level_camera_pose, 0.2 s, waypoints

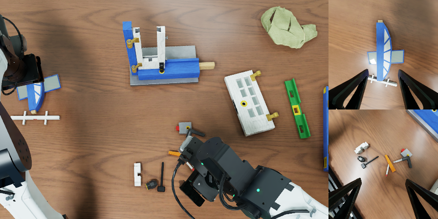R 74 802 146, -41 85 33, 62 0 78, 91. L -364 818 384, -7 98 19, 97 2 24, 60. Camera 901, 0 94 34, 100 0 0
R518701287459585533562500578091 L409705346493598519597502524060

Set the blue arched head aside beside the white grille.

L409706346494598517597502523061
